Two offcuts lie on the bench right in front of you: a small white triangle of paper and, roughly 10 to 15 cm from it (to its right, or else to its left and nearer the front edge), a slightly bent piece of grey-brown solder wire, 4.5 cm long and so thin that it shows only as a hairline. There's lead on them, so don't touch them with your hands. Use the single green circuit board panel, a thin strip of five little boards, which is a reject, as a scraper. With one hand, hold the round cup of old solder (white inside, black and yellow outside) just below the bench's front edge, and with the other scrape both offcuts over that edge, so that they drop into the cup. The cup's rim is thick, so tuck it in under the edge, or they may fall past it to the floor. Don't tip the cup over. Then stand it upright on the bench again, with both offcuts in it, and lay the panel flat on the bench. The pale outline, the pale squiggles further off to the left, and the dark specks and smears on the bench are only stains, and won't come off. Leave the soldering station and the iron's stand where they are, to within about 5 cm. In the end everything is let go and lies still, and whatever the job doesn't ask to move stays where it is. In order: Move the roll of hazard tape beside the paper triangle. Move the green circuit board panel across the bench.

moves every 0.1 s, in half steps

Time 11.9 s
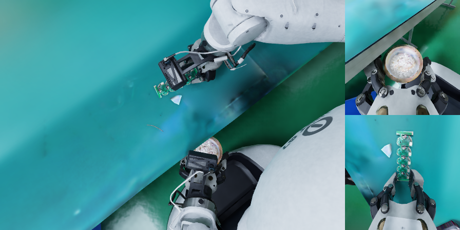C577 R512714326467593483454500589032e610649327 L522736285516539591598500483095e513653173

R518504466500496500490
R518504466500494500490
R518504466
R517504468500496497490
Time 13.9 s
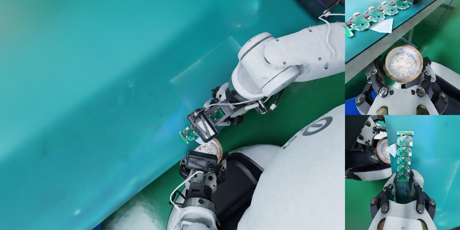C577 R527714299470593480444500583032e622649324 L522736285516539591598500483095e513653173

R519504475
R500500500500500500490
R500500500500500500490
R491502516
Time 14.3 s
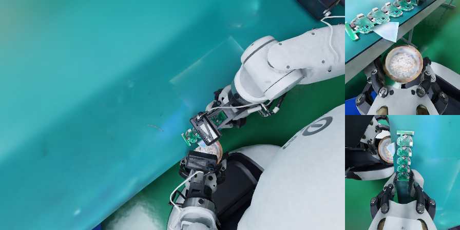C577 R528714298471594481444499583032e623649324 L522736285516539591598500483095e513653173

R491500511
R495500506
hold
hold
R503502492498496499490
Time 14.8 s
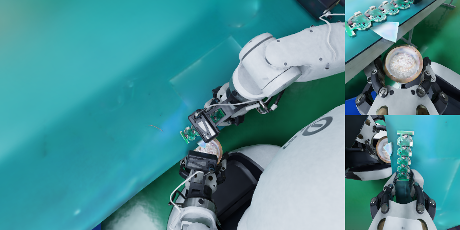C577 R527714299471594481444499583032e622649325 L522736285516539591598500483095e513653173

R507504485498494499490
R511504479
R515502474500496497490
R518502473
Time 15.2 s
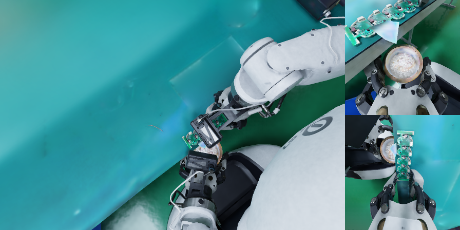C577 R528714296472594480442500581032e622649324 L522736285516539591598500483095e513653173

R517502475
R508484486
R498468499e491486521
R467474520500496500490e467486527 L492500494
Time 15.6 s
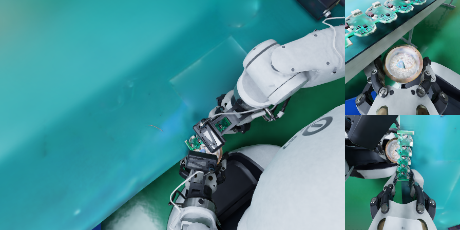C577 R529711294473594479441501581032e621648325 L522736285516539591598500482095e513653172

R445488536502490501490 L486500489
R438496535502492501490 L481500488
R438496535502494501490 L483498487
R435496536500492500490 L483498487
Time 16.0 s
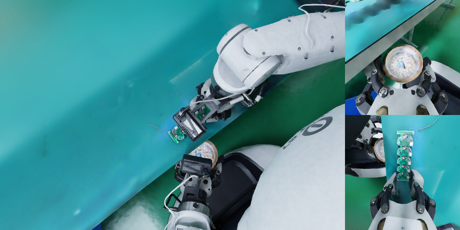C577 R517711301475594478436500577032e610647328 L519736282516539591598500482095e511652171

R438496535499492502490e440484519 L483498487
R436496537500492503490e439480517 L481498488
R441498538503492500490 L481498488
R444498530500494500490 L484498488
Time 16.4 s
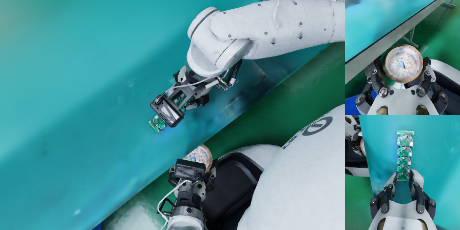C577 R505711309475594477432500573032e599645331 L515736280516539591598500482095e509651170

R463498519 L490498493
R471502515500498500490 L492498494
R470504513 L492498494
R472504514500498500490e470484507 L492498494
